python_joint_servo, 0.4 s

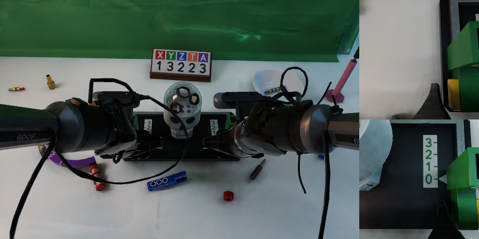R joints 35 113 -67 -37 26 63, 398 -94 30, 49 1 -87, 4 -100 1, 39. L joints -33 111 -61 40 25 -68, 391 126 27, 49 2 -87, 3 -100 -1, 40. Camera 17 30 537, 67 -1 -75, 1 -100 3
right.servo_j([0.609, 1.967, -1.162, -0.646, 0.461, 1.099])
right.gripper.move(0.039)
left.servo_j([-0.574, 1.934, -1.071, 0.704, 0.440, -1.186])
left.gripper.move(0.040)

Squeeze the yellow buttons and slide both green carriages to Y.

right.servo_j([0.603, 1.966, -1.160, -0.655, 0.447, 1.117])
right.gripper.move(0.040)
left.servo_j([-0.577, 1.932, -1.080, 0.708, 0.442, -1.197])
